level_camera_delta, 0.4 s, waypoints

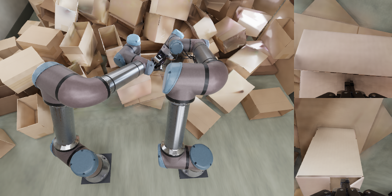R 16 856 739, -55 79 -28, 44 -1 -90, 0. L -94 876 747, -4 100 8, -89 0 -46, 0. Camera 1119, -1 86 52, 100 1 0

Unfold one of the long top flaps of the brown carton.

R504503512500500500501 L500499500500500500499
